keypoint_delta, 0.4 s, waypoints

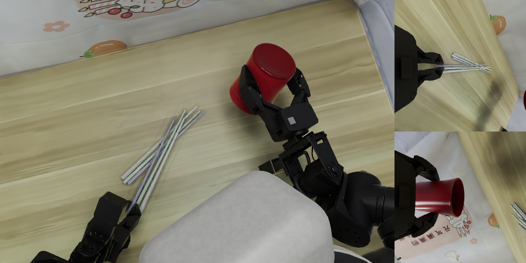R 125 922 332, -40 4 92, -81 -48 -33, 88. L -147 1111 57, 25 83 50, 90 0 -44, 8. Camera 1123, 0 98 20, 100 0 0

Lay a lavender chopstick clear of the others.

R500500500484490493516509506 L496478496492501503506501496
